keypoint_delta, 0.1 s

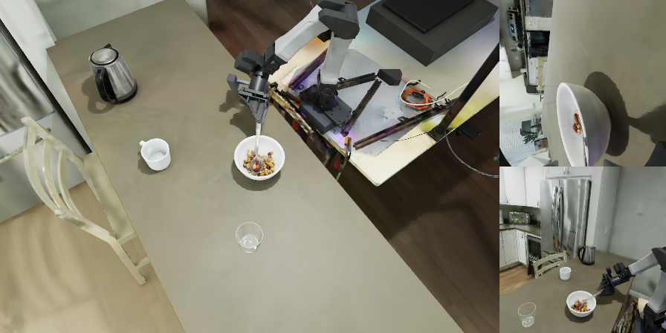R 33 997 757, -28 41 -87, 10 91 39, 48. Camera 1094, 0 86 51, 100 0 0

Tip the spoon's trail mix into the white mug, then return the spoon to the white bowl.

R494504491497509503495500502
